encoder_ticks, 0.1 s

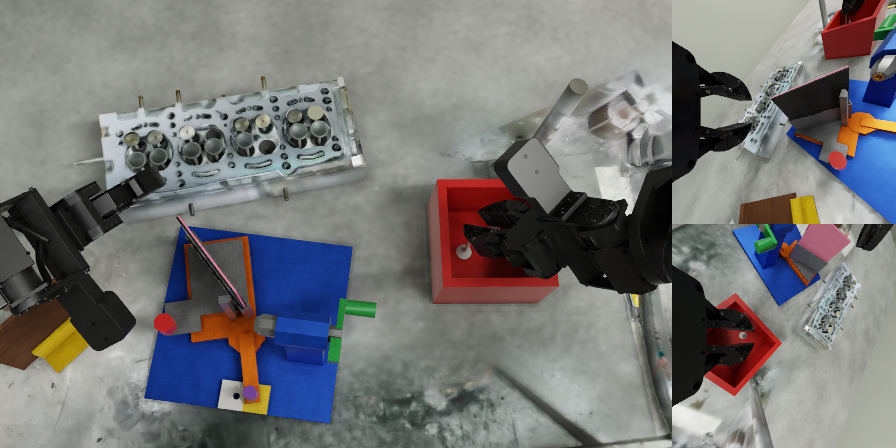R joints -37 -61 26 -124 -96 78 -25, 427 -199 124, 41 33 -85, 64 -77 1, 22. L joints -128 75 -138 -121 -30 -8 -31, 500 229 174, 57 -34 -75, -19 83 -53, 43. Camera 156 16 993, 32 -3 -95, -9 -100 0
1627,1354,2341,639,956,2931,1767,22,588,2897,476,675,1707,1954,1695,43

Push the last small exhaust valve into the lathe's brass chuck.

1641,1328,2394,628,1019,2867,1818,21,657,3051,554,641,1802,1884,1782,43
